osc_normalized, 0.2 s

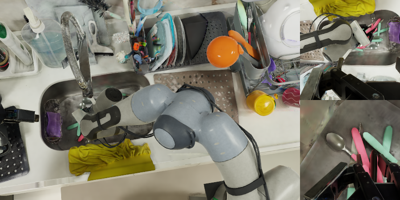R 412 260 -142, -10 49 -87, 86 49 17, 33. L 338 350 349, 9 -37 -92, 19 92 -35, 88. Camera 68 14 1203, 31 -5 -95, -15 -99 0

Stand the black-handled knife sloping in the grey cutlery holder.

[-0.001, 0.006, -0.008, 0.000, 0.000, 0.000, 0.24, 0.000, 0.000, 0.000, 0.000, 0.000, 0.000, -1.00]
